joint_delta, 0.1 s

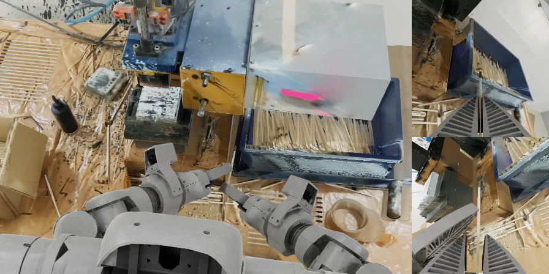R joints -109 -33 2 -143 95 -34 -31, 373 -40 174, 61 57 -55, -4 -67 -74, 26. L joints 99 0 4 -138 -62 57 23, 433 -25 171, 67 -55 -50, -5 -70 71, 3. Camera -172 -56 1147, 57 7 -82, 12 -99 0

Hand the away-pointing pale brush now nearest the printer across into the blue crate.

R518503485512492502500501 L500500500500500500500498
